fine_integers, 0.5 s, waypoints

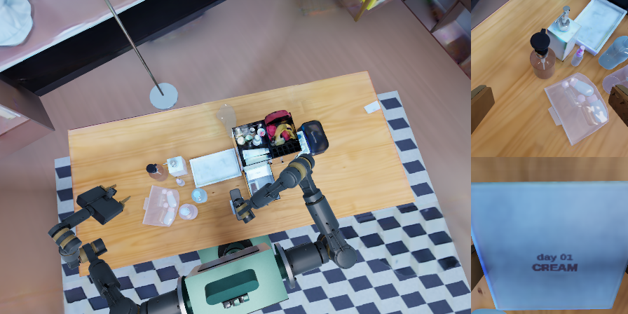R 275 -102 71, -1 0 -100, -100 3 1, 72. L 472 353 341, 36 -53 -77, -82 -57 0, 72. Camera 227 -75 1475, 21 -7 -98, -31 -95 0
27549,-10221,7072,21803,-22542,-55,7188,47163,35338,34100,23828,-12418,8597,7200

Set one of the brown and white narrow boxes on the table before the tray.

28573,-13676,12264,21782,-22611,23,5829,47219,35577,34160,23846,-12352,8663,7200
